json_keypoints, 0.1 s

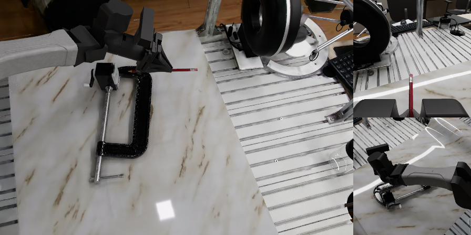R 631 185 119, 90 -26 -35, -29 -96 -3, 5. Camera 482 -291 819, 17 42 -89, 96 -25 7
{"arm": {"points": [523.7, 216.2, 161.6, 635.0, 196.6, 119.5, 627.8, 172.9, 118.8]}}

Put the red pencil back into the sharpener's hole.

{"arm": {"points": [522.3, 224.8, 148.1, 630.9, 202.7, 101.0, 625.1, 183.6, 100.8]}}
